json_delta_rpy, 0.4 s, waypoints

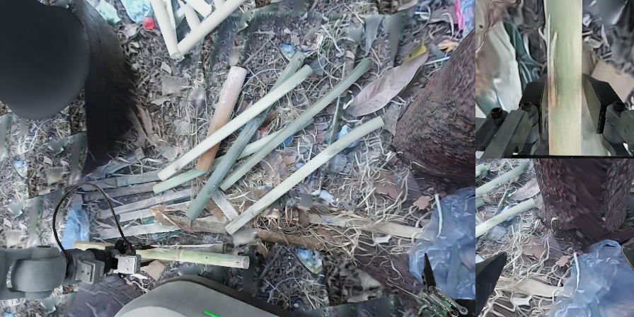R 292 -330 210, 76 23 -60, 27 -96 -3, 101. L 54 311 41, 6 -29 -95, -97 -23 1, 31. Camera 334 -112 851, 4 30 -95, 25 -92 -28

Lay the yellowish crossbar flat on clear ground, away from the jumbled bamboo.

{"left": {"position": {"x": 1.9, "y": -0.9, "z": -2.2}, "rotation": {"roll": -0.2, "pitch": -0.2, "yaw": 0.2}, "grip": 0.00}}
